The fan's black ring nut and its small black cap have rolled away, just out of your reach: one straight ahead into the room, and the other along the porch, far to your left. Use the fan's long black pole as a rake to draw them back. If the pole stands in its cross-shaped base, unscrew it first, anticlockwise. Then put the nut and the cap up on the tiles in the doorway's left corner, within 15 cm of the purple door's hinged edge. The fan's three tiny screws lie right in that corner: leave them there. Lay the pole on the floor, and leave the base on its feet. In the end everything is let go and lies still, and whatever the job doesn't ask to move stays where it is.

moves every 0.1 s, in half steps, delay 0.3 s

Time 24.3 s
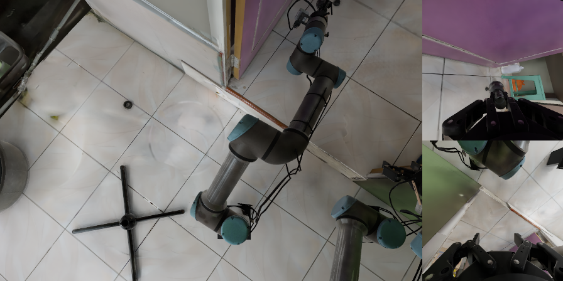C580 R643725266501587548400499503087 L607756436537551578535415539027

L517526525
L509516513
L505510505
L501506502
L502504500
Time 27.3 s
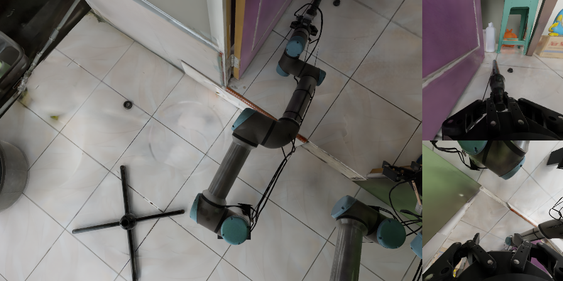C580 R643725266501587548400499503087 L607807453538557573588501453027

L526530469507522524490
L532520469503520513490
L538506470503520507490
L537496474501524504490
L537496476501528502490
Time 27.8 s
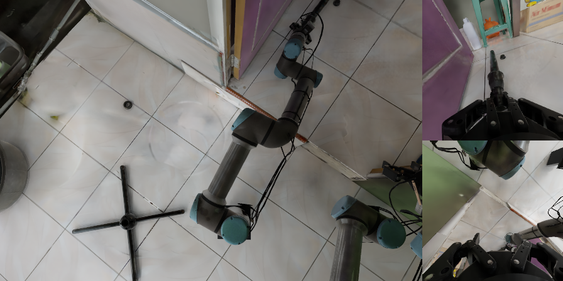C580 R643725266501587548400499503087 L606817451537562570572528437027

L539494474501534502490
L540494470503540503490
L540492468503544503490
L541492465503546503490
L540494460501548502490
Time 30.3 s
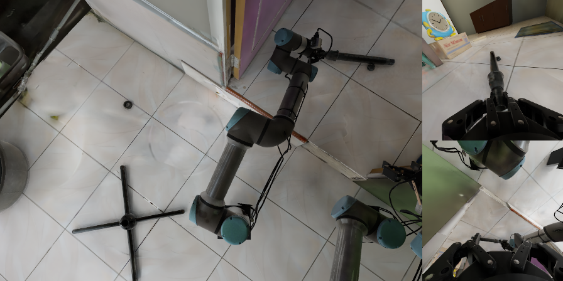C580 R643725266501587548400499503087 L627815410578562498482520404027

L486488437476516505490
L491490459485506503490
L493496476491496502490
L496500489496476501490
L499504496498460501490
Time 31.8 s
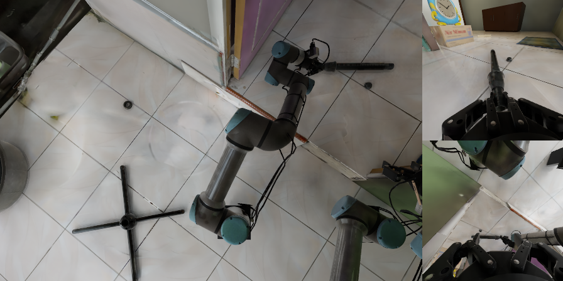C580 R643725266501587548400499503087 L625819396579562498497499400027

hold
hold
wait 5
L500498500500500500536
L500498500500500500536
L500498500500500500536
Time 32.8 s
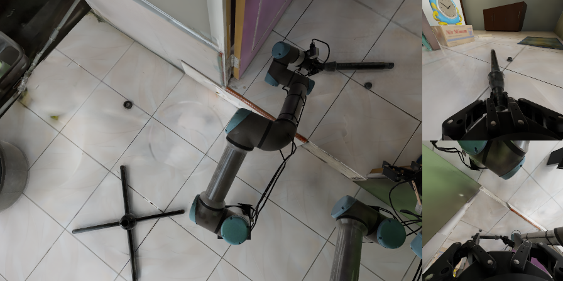C580 R643725266501587548400499503087 L625819396578562498498500400027

L500498500500500500536
L500500500500500500526
L500502500500500500511
hold
hold
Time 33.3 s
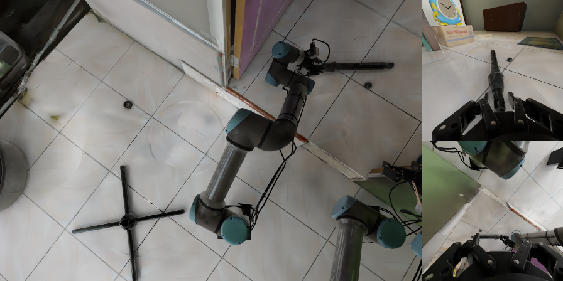C580 R643725266501587548400499503087 L625818396579562498498500400057

L496488501
L490476500
L480448499
L469424501
L472416497500498502500
L477412494
L510428482496490509500
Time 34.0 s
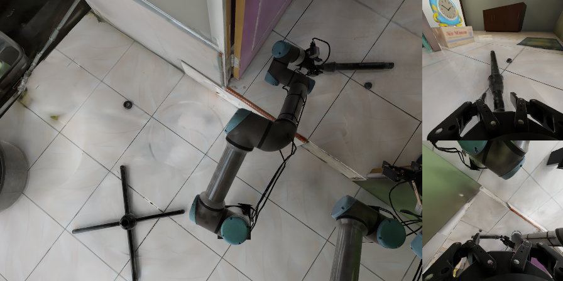C580 R643725266501587548400499503087 L624815396579562498498500400063

L542442469494484517500
L592466450490476524500
L633486433488468532500
L664506422487462536500
L684518416489458538500
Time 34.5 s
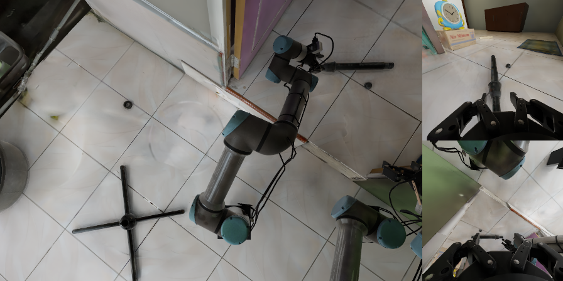C580 R643725266501587548400499503087 L624804394577564500501499400063

L689528415491456537500
L686532419494456535500
L663530428495460530500
L642528437498466526500
L613526449497472522500
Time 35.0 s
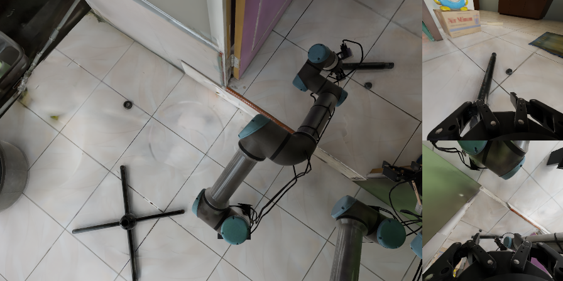C580 R643725266501587548400499503087 L648805383562578509521494402063

L592520458498476518500
L585518461498478516500
L585520461501478515500
L576520467501480513500
L564518472500484510500
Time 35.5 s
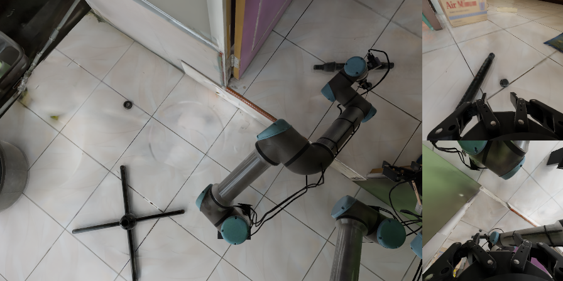C580 R643725266501587548400499503087 L669808374549585517538497408063

L543514482500488508500
L526510488499492506500
L514508493
L505508497
L502506499
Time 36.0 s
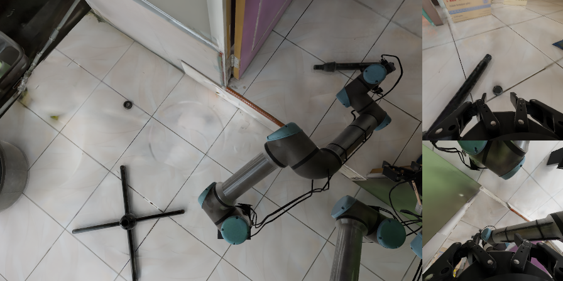C580 R643725266501587548400499503087 L679810369542588522547499412063

L500506500
L500506500
L500504500
hold
hold
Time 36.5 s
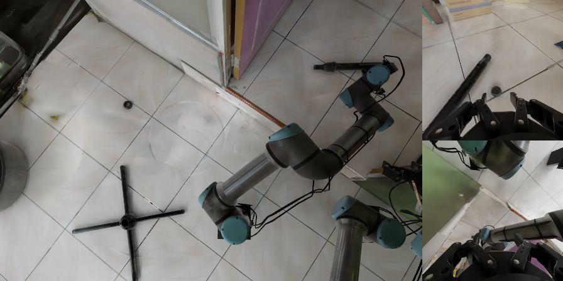C580 R643725266501587548400499503087 L680810369541589522548500412063

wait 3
L503508503
L505518505
L514538510
L519552515
L523558516
L525558516
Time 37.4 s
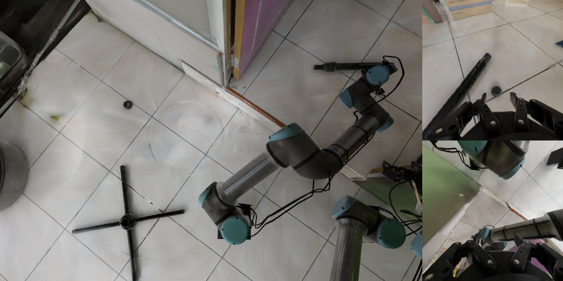C580 R643725266501587548400499503087 L681812369541589522548500412063

L522550513
L520544511
L515530508
L509518504
L505510503
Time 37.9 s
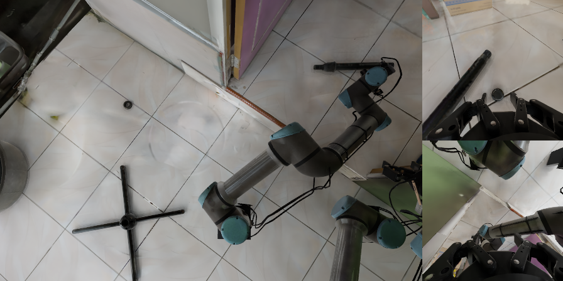C580 R643725266501587548400499503087 L684820371541589522548500412063

L504504501
hold
hold
hold
hold
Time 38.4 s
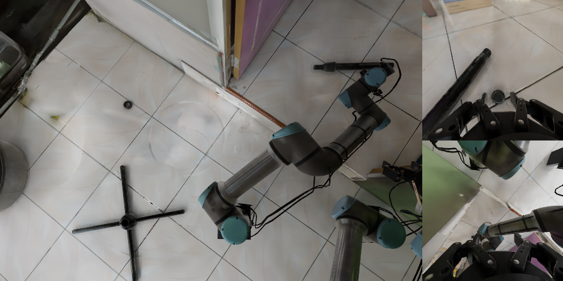C580 R643725266501587548400499503087 L685823372541589522548500412063

L498500500500500500460
L498498500500500500460
L498498500500500500460
hold
L500498500500500498460
L500498500500500500468
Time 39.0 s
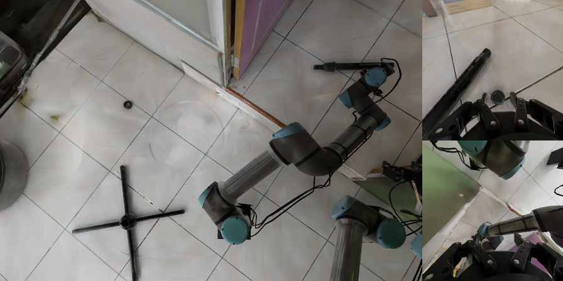C580 R643725266501587548400499503087 L685823372541589522548500412055

L500498500500500500470
L500498500500500500470
L500498502500500500470
L498486500
L498472500
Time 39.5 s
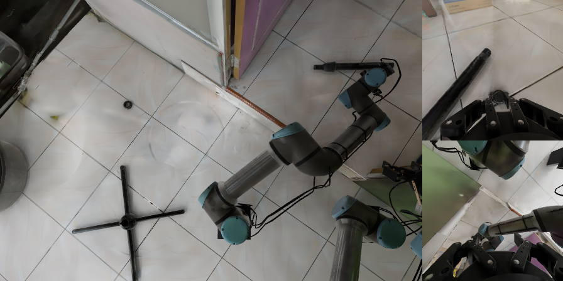C580 R643725266501587548400499503087 L685823372541589522548499412031

L494444501
L490420500
L473404518493496494490
L456394537488492491490
L424400570477484484490
L397406597468476480490
L365426610461466481490
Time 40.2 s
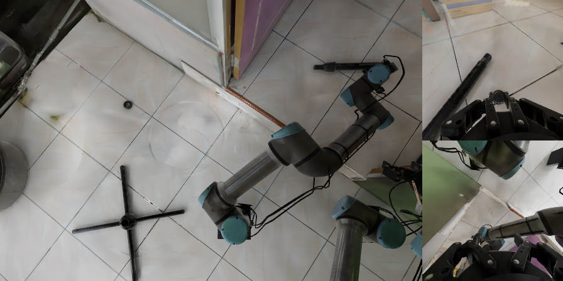C580 R643725266501587548400499503087 L684814372541589521548498412031

L343442617457460484490
L320464601457450490490
L303478585459444499490
L291488551465438508490
L283486522471432518490
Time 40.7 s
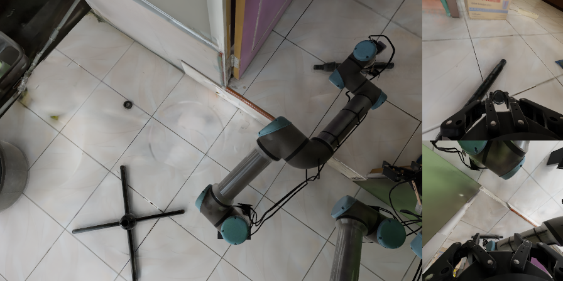C580 R643725266501587548400499503087 L668801385547587513559480421031

L281490487481430526490
L281492460488428532490
L285490437498426536490
L287490421503424538490
L289488411509424539490
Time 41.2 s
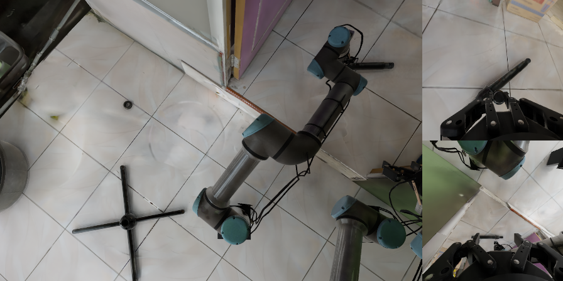C580 R643725266501587548400499503087 L637799393538592511581472449031

L292488405514424538490
L293490404516424537490
L292490405519422533490
L290494413522422530490
L289496421525422526490
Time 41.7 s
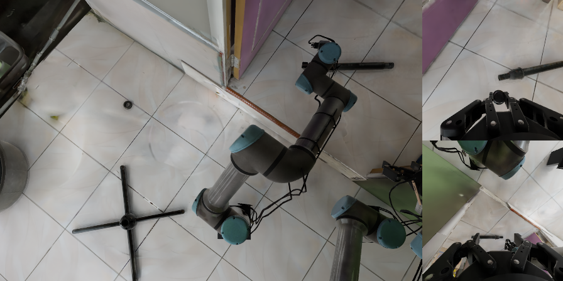C580 R643725266501587548400499503087 L605797381513597523598491485031

L285502435525420522490
L283508446524420518490
L280522464524420512490
L279532480523422507490
L291552498520428501490
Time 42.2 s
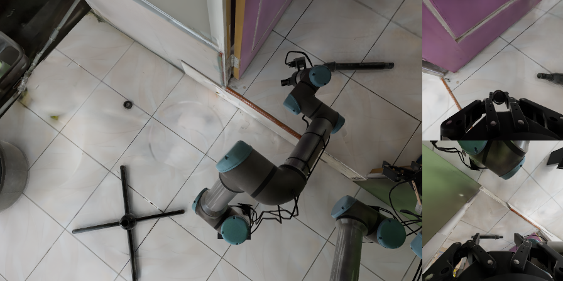C580 R643725266501587548400499503087 L573796369486594533597506525031

L304568513519432498490
L338584523515446497490
L370594529511458496490
L410592526507472497490
L440586521503484497490
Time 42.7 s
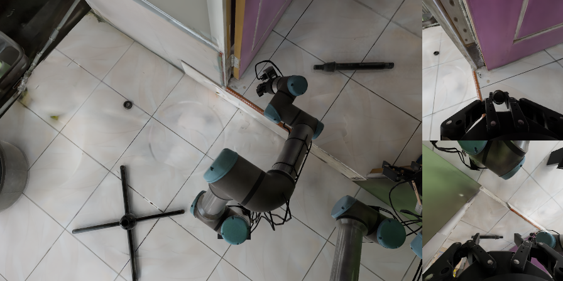C580 R643725266501587548400499503087 L542802366470589534579504561031

L461576515500490498490
L474568512
L483560510
L487552509
L492538506
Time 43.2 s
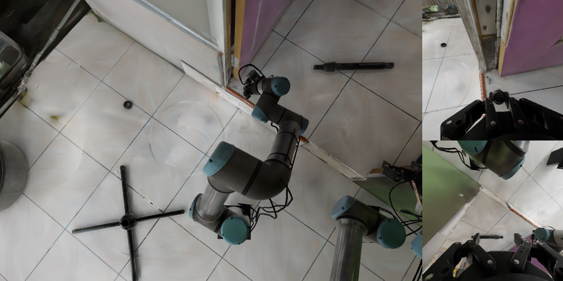C580 R643725266501587548400499503087 L528814370466588532569500572031

L495526505
L498516501
L498510501
L498506500
hold
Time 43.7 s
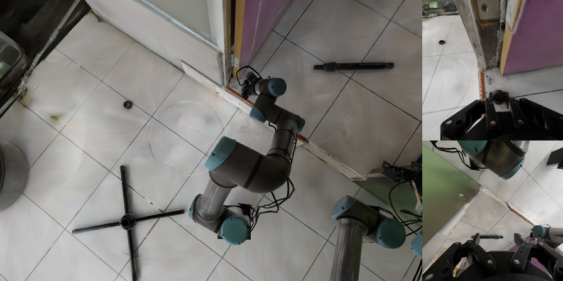C580 R643725266501587548400499503087 L526821371466589532569500573031

hold
hold
hold
hold
L502496500500500500514
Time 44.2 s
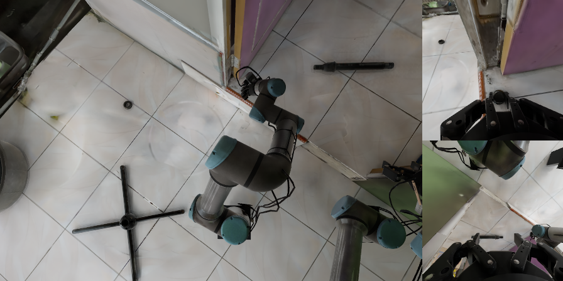C580 R643725266501587548400499503087 L526822371466589532569500573031

L502496500500500500514
L502496500502500500514
L501494502502500500514
L501496502502500500509
hold
hold
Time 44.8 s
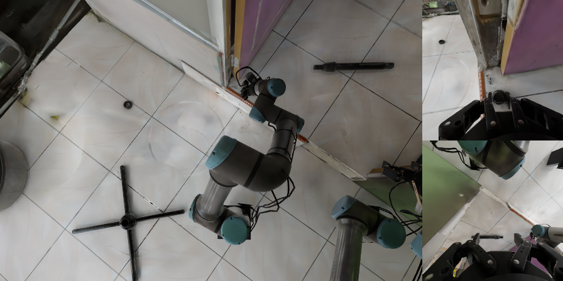C580 R643725266501587548400499503087 L526822371466589532568500573040

hold
hold
L501488496500500500533
L503476495500500500533
L508448492498500500533
L511424488498500500533
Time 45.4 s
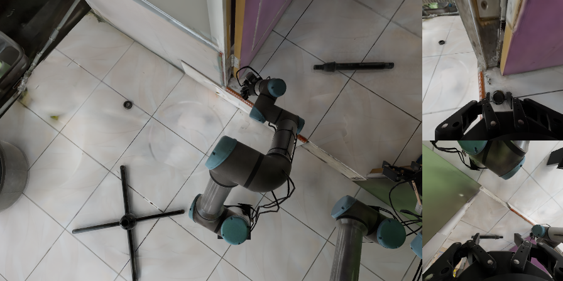C580 R643725266501587548400499503087 L526822371466588532569500573045

L502412482500502500518
L491406477
L455430463502504500500
L421456450503506503500
L378494440503508503500
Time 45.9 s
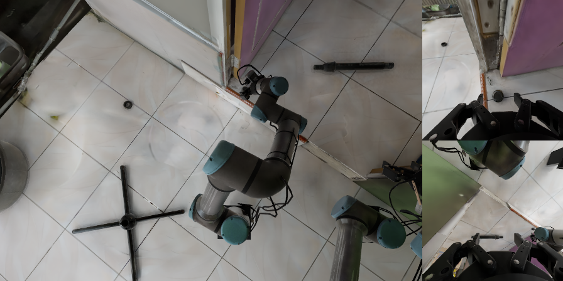C580 R643725266501587548400499503087 L527814370466588532569500573078

L347526433505510503500
L327552432505510503500
L314570433505510503500
L307580438505510503500
L301586445505508503500
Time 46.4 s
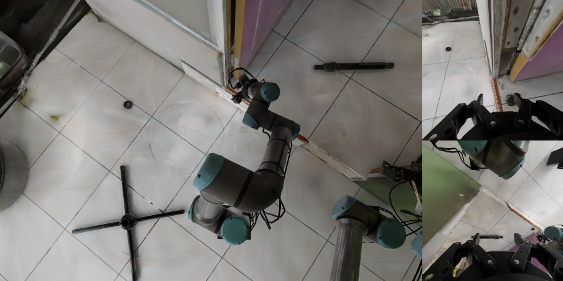C580 R643725266501587548400499503087 L514808363466587535571499570078

L296584458503506503500
L292578469
L285566486
L282556502498502500500
L281548514496500499500
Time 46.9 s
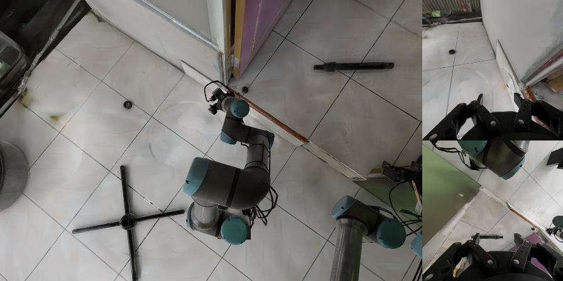C580 R643725266501587548400499503087 L486820355467586539574498567078

L280542526
L279542530495498497500
L279544532
L277548529
L278552527497498497500
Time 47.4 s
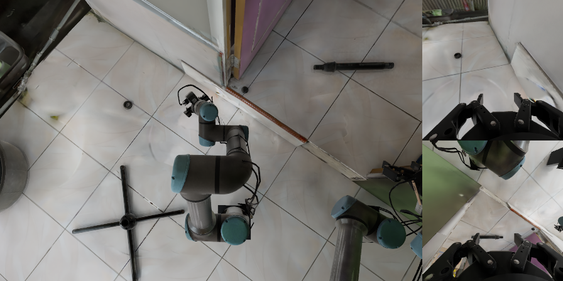C580 R643725266501587548400499503087 L453828355467586539575499566078

L279558523
L280562520496498499500
L282566518
L282568516
L283570514496500499500
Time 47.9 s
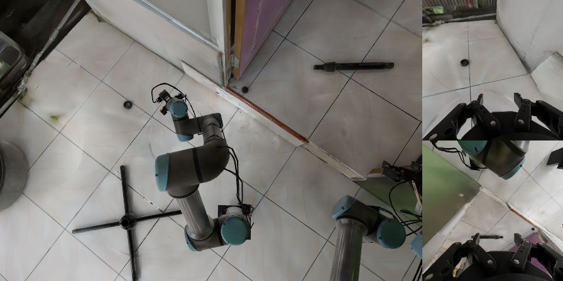C580 R643725266501587548400499503087 L421835360468587537574499567078

L283572512
L286574509
L291574508
L313568507
L335562504499500498500
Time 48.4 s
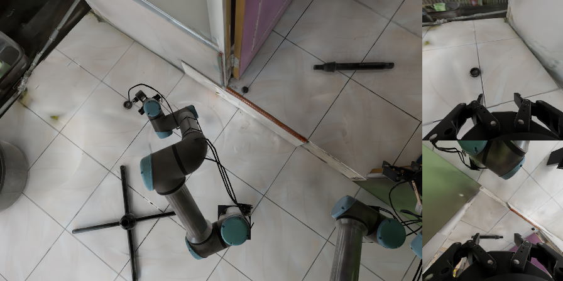C580 R643725266501587548400499503087 L388844363468588536574500568078

L372550502
L403538500
L438526500
L463518499
L480512497
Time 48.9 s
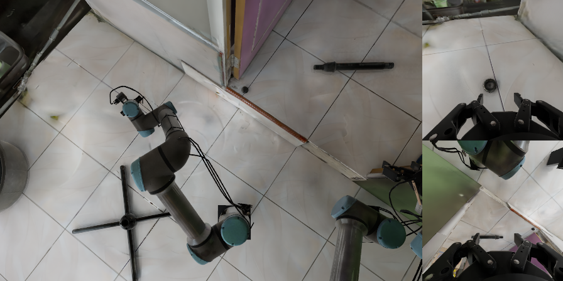C580 R643725266501587548400499503087 L362853365468588535574500568078

L490508498
L495506497
L497506497
L499504498
hold
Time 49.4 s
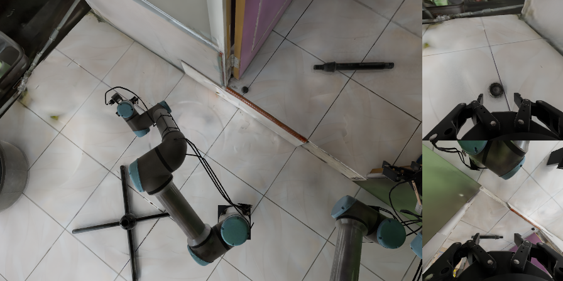C580 R643725266501587548400499503087 L356855365468588535574500568078

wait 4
L497508505
L493518511
L487536522
L481554528
L479558530
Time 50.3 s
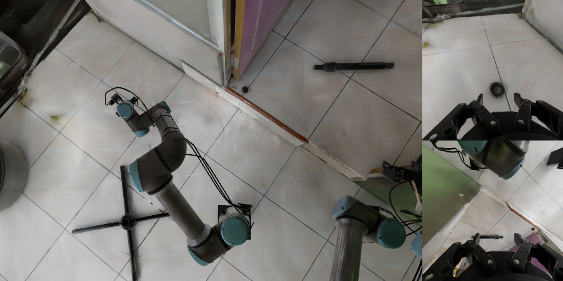C580 R643725266501587548400499503087 L355856365469588535574500568078

L479560528
L482552524
L483544519
L489532514
L492520508
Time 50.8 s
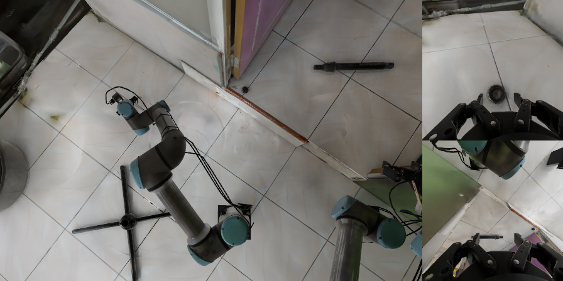C580 R643725266501587548400499503087 L353864368469588535574500568078

L497510503
L498506501
hold
hold
hold
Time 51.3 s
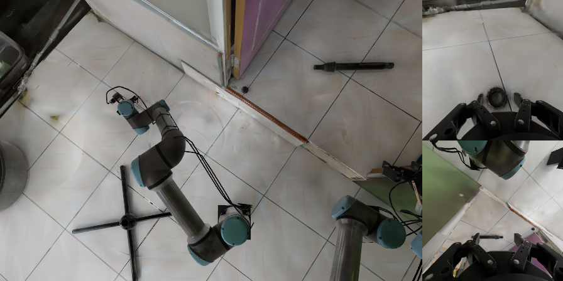C580 R643725266501587548400499503087 L351868370469588535574500568078

hold
hold
L500498500500500500460
L500496500500500500460
L500496500500500500460
hold
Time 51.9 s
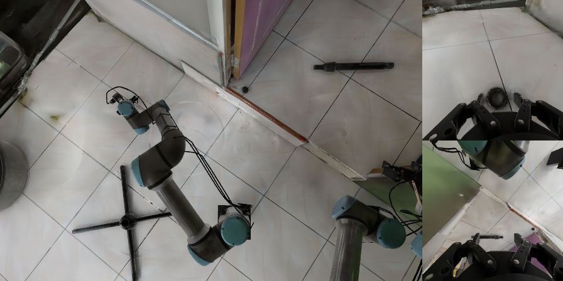C580 R643725266501587548400499503087 L351869370469588535574500568078

L500496500500500500460
L502498500498500500460
L502498500498500500460
L502500500500500500460
hold
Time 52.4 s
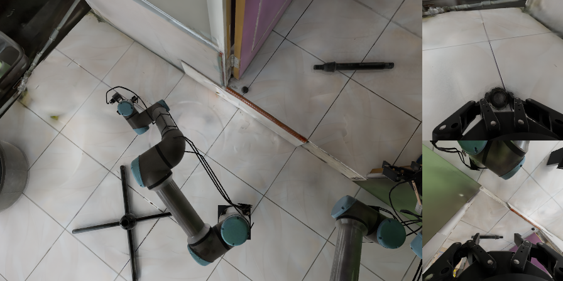C580 R643725266501587548400499503087 L351868370469588535574500568051

hold
hold
hold
hold
hold
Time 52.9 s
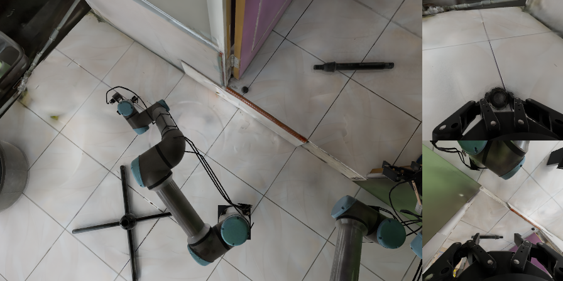C580 R643725266501587548400499503087 L351868370469589534574500568051

hold
L500486498
L501472496
L507442496
L512414493
L547392491
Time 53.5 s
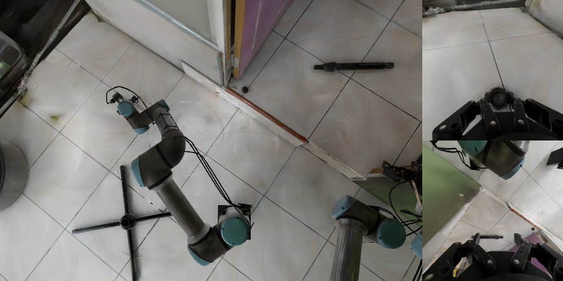C580 R643725266501587548400499503087 L351868370469588535574500568051

L581376488
L625380482500502498490
L661388481
L687404474502502499490
L704416470504502499490
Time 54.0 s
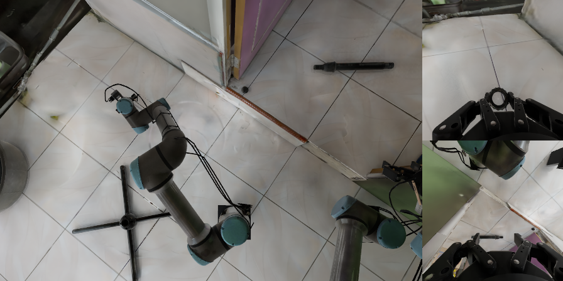C580 R643725266501587548400499503087 L356855369469588535574500567051

L714430466506502501490
L719438461508502502490
L722446458507502504490
L722452456509502504490
L723456454509502504490
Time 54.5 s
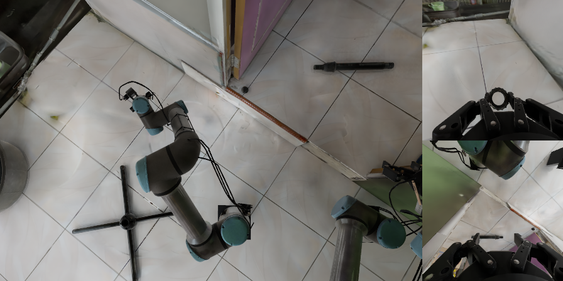C580 R643725266501587548400499503087 L384841366470588537575498567051

L721458452511500505490
L721458452511500507490
L721458452511500507490
L721458454511500507490
L720458456511500507490
